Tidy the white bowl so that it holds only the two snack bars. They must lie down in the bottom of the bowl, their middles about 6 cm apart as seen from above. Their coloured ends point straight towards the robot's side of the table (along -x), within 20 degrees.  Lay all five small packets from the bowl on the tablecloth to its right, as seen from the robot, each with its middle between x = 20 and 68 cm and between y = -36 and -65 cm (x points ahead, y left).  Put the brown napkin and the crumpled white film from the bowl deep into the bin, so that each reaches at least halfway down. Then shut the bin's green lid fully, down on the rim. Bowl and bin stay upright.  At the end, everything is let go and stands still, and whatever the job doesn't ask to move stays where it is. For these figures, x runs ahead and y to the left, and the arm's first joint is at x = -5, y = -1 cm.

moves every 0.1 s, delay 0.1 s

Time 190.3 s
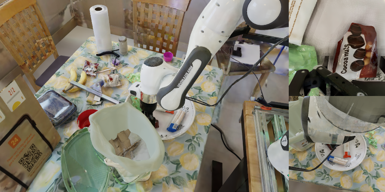C550 R501724393494599488527490404086e580573388

R500499499500501499474
R500500499500501499478
R501500500500500499488
R502500500499500499491
R502500500499500499491
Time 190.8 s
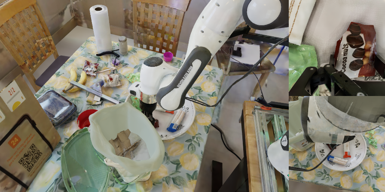C550 R500724393494599488526490404070e580573388

R502500500499500499491
hold
hold
hold
hold
hold
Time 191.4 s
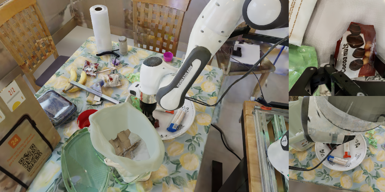C550 R501724394495599488526489404069e580573388

hold
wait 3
R499500498
R499500498
R499500498
hold
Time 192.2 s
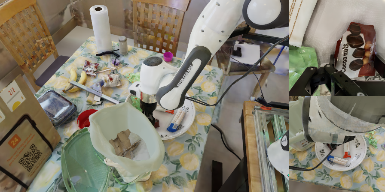C550 R501724394495599487525489404069e580573388

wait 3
R500495500
R500490501
R502479502
R503469504
R505471506
R507477506
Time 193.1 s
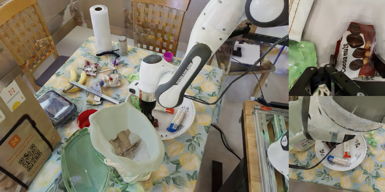C550 R499721393494599485525487404069e581572389

R509485503
R510491501
R510493500
R508494501
R505494502
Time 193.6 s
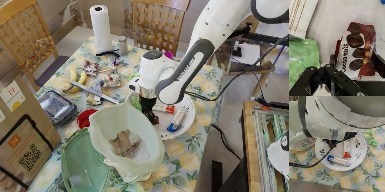C550 R500717394495599486526488404069e583569388

R503496502
R501498502
hold
R499502501
R499502501
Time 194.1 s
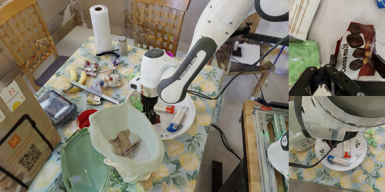C550 R502715394495599487526489404069e585566387

R499502501
R499502501
R499502501
R498502500
R498502500
R498502500
R498488505
R497474510
R497460527502503500490
R497450541503506500490
R498458549505509500490
R499471550505511499490
R499484547505512499490
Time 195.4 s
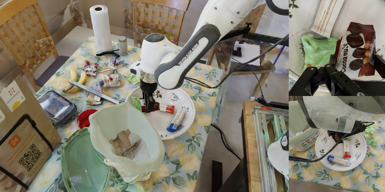C550 R501704407494599491519492402069e589562386

R499494532503510499490
R497498532503511499490
R496500536504512499490
R494501543505514499490
R493503534504511499490
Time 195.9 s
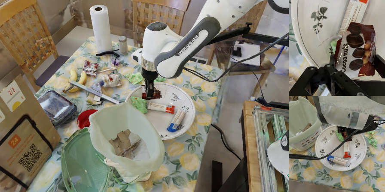C550 R502700422493600497507497400069e590561386

R492505535504511499490
R491505538505512499490
R491505545506514500490
R492505536505511499490
R492506538505511500490
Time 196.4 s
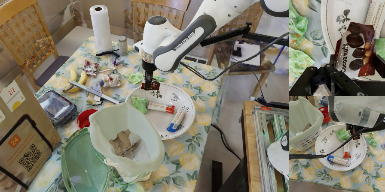C550 R502700436492600503493502400069e589563388

R492506541505512500490
R492505547506513500490
R492505537505510500490
R492506538505511500490
R492506541506512500490
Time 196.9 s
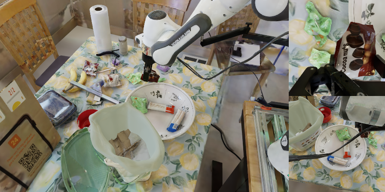C550 R502700451492599509480507402069e587567390

R492506547507514500490
R492506538506510500490
R492507539505511500490
R492507542506512501490
R492506549506514501490
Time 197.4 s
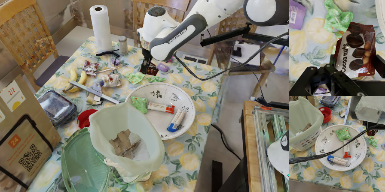C550 R502700465492599515467511406069e585572393

R493506538505510500490
R492508540505511501490
R492509542506512501490
R492509548506513502490
R492509538505510501490
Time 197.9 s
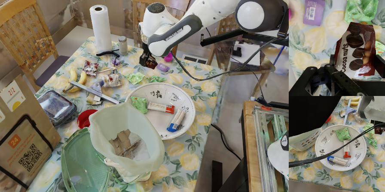C550 R502700479491597522455516412069e583579395

R492518536504509501490
R491526536504509501490
R490533539504510501490
R490540534503508501490
R489541527503505501490
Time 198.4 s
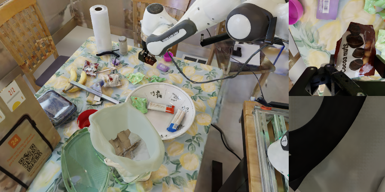C550 R502705492492596527446518418069e581589399

R489539520502504501490
R490533516501503500490
R491526514501503500490
R493518511
R493515509
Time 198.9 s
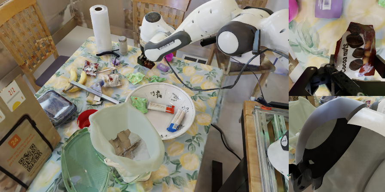C550 R500717498492596528444519419069e579603402

R495514507
R495514506
R496514506
R496515506
R497515505
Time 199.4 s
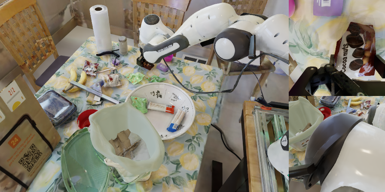C550 R500720499492596528444519420069e579609402

R497512504
R497509503
R498506503
R498505502
R499505502
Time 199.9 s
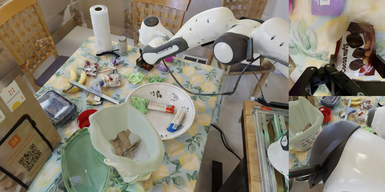C550 R499722500492596528443519420069e579613402

R499505501
R499505501
R499504501
R500502501
hold
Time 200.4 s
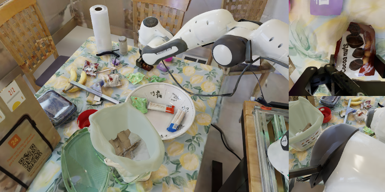C550 R499723500493596528443519420069e578615402

hold
hold
hold
R501500500500500500516
R501500500500500500516
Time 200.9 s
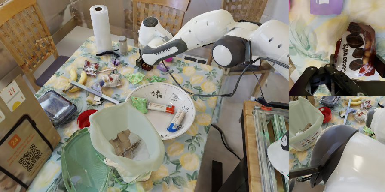C550 R499724501493596528443519420069e578615402

R501500499500500500515
R501500499500500500506
R501500500
hold
hold
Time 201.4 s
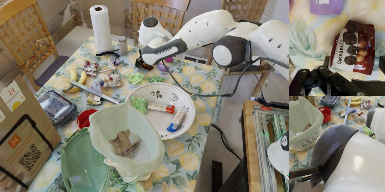C550 R499724501493596528443519420084e578614402

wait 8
R501486496500500500505
R502472492500500500505
R504454482
R507439473500499500500
R508443460500496498500
R510453450501493497500
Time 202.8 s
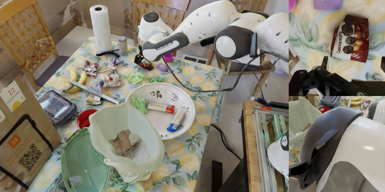C550 R497714498491595529444519420089e579604401

R511466445501492497500
R511480442501490497500
R511489442502489497500
R509493443502488497500
R507493444503488497500
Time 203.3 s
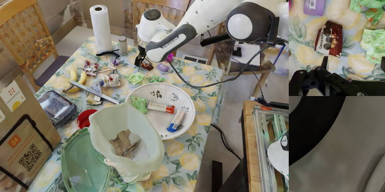C550 R497704481490595528454521414089e579584395

R505492445503488497500
R504491446503488497500
R503490446503488497500
R503490447503487498500
R502491448504487498500
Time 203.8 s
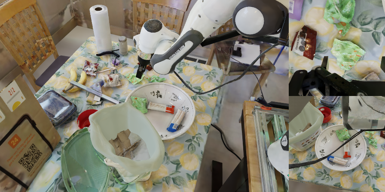C550 R496705462489595528468523408089e578574388

R502491449504487498500
R501491448504487498500
R500491448504488498500
R500492448504487499500
R500492449503487499500
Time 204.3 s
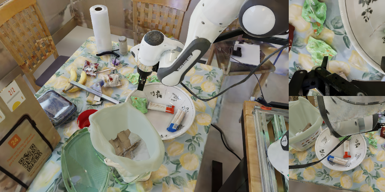C550 R495705443487595529484527405089e577568380

R500493450503487499500
R500499454503488499500
R499504460504488499500
R499507467503490499500
R498507473503491499500
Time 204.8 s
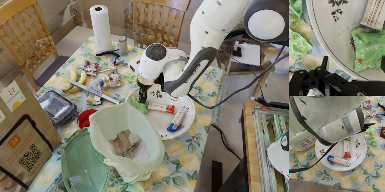C550 R494706426485594530499530405089e575564372

R497505479503492500500
R496506485502493500500
R495506488502495501500
R494507490502495501500
R494508491502496501500
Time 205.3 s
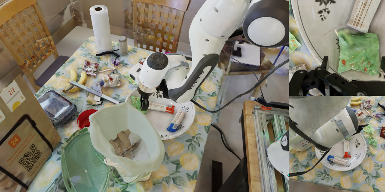C550 R495709419484594530506531405089e572564368

R494510490501496501500
R493510490501496501500
R493509492501496501500
R493506494501496501500
R493504496501497501500
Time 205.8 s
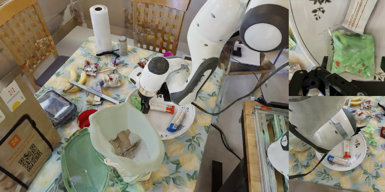C550 R495711417484594530509532406089e571566367

R493502497
R493502497
R492502497
R493502497
R494502499
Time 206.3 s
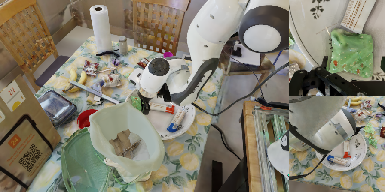C550 R495712416483594530510532406089e570566366

R495501501
R496501502
R498500502
hold
hold
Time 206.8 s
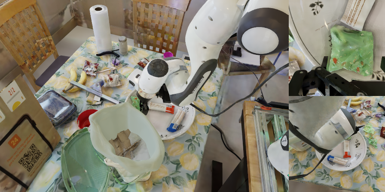C550 R493712416482593531511533406089e569567366

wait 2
R499507502502499500500
R498513503505497500500
R497514503505497500500
R496516502503498500500
R494515503
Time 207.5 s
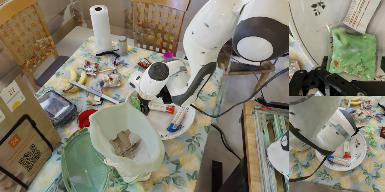C550 R493714417481592534513536408089e567569364

R495513505
R496511507
R497508505
R497507504
R497507504
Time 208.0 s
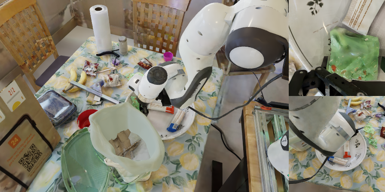C550 R492719418481592534514537408089e564574363

R496508504
R497507503
R498505503
R499503502
R499501502
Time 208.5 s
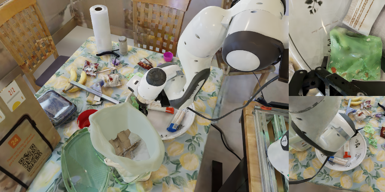C550 R492721419481592535514537408089e563576364

hold
hold
hold
hold
hold
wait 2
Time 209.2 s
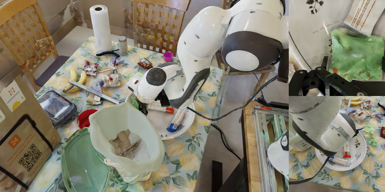C550 R491721420481592535514537408089e563576364

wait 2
R499501499
R499502499
R499502499500500500485
R500502499500500500485
R500501499500500500489
R501502500500500500493
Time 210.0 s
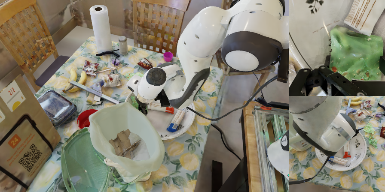C550 R491721420481592535514537408081e563576364

R501502499500500500494
R501502499500500500495
R501502499500500500495
R501502500
R501502500
R501502500
R501502500
R501502500
R501502500
R501502500
R501502500
R501502500
R501502500
R501502500
R501502500
R501502500
R501502500
R501502500
R501502499
R501502499
R500497499
R499492499
R496480499
R494469498
R495470498
R499475499
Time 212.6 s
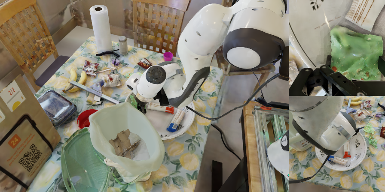C550 R489718419479592534512537408079e564575365

R505484499501500497490
R509492498501500496490
R510495497500500496490
R510495497500499496490
R508494498
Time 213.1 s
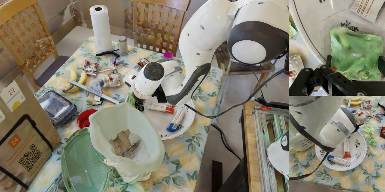C550 R488715420480592534512537408079e566572365

R507494499
R504495499
R502498499
hold
hold
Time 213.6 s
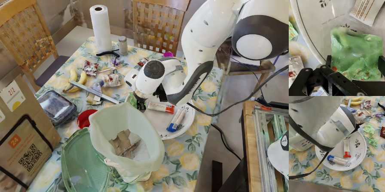C550 R490713419481592534514537408079e567570366

R499502501
R499502501
R499501501
R499501501
R498501501
R498501501
R498501501
R498501501
R505489508
R511477515500501499490
R520474525497502497490
R528474530495503494490
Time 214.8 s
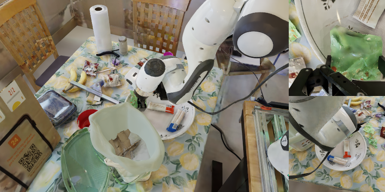C550 R491711422482592534513537408079e569568367

R534477533494504492490
R528483523495503493490
R528490522494503492490
R528495521493504491490
R530498526492504490490
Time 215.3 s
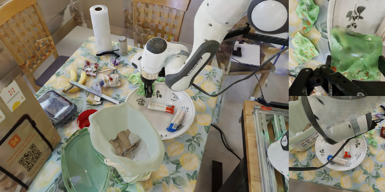C550 R501705434492596528511529405079e579563378

R521497524494503492490
R521497528495504492490
R521499530495504491490
R523500533494505489490
R516502528495504492490
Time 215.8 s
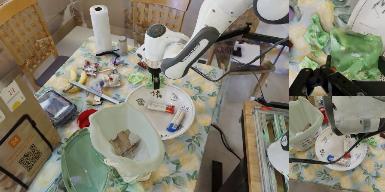C550 R513704444506598519508519402079e585563384

R516504530495504492490
R518507532494505491490
R521507536494505489490
R514507531495504492490
R514508533495505492490
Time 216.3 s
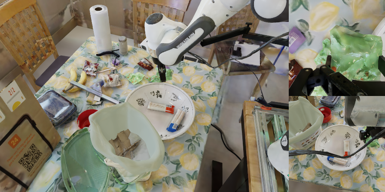C550 R524703454519598511505510401079e587566389

R516508534495505491490
R520508539495506489490
R514508534496504491490
R516517532497504492490
R519526530498504492490
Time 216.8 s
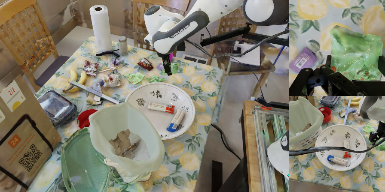C550 R533703465531595502500502400079e587574395

R523532531498504492490
R517527525499503494490
R513531519500502496490
R510531513
R509531509
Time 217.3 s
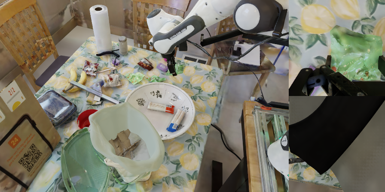C550 R541712471537593496496497400079e586583400

R508529509
R506525511503500500490
R503519512504500500490
R503516512504500500490
R502514512504499500490
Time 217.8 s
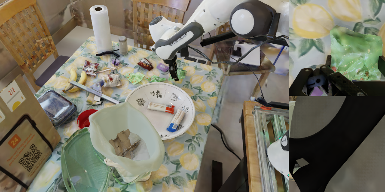C550 R545721470538592494495496400079e586588402

R502514512504499500490
R502514512504499500490
R503514512504499500490
R503515512504499500490
R502513512505499500490
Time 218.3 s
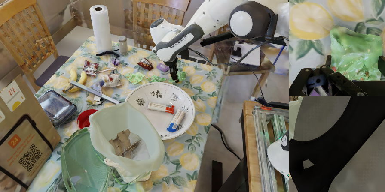C550 R546724470538592494495495400079e586589403

R501510512505499500490
R501507512505499499490
R501505511504499499490
R501505512504499499490
R500505510504499499490
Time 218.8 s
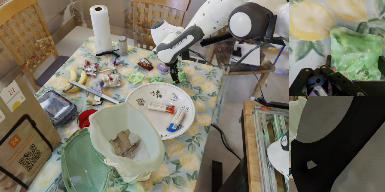C550 R546726471538593494495496400079e586590403

R499504507503500499490
R499502503
R498501501
hold
hold
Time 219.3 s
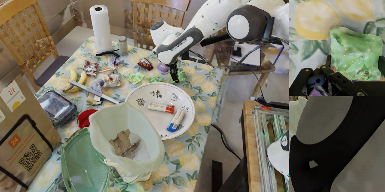C550 R546727473538592497496499400079e585592403

hold
hold
hold
hold
hold
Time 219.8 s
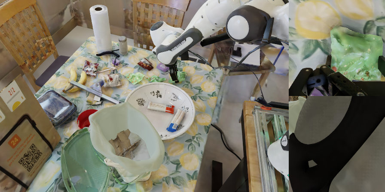C550 R546727473538592498495499400078e585592403

hold
hold
R501499499500500500514
R501499499500500500511
R501499499500500500511
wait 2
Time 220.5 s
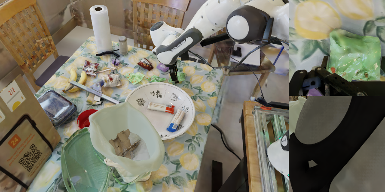C550 R546727473538592498495499400089e585592403

hold
hold
hold
hold
hold
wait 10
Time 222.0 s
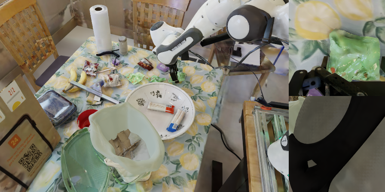C550 R546727473539592498495499400089e585591403

hold
hold
R494487501
R488473501
R480453499
R474438494500502500500
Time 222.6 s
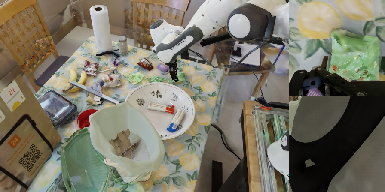C550 R545723474538593499495500400089e585589402

R472439481501510500500
R472447470503517500500
R477466461504522501500
R483481456504524501500
R490493455504526501500
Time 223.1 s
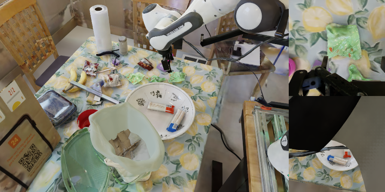C550 R535704469536593499480507402089e584579397

R493497456505526501500
R495499458505527502500
R495499460506526502500
R497498461506526502491
R498497461506526502491
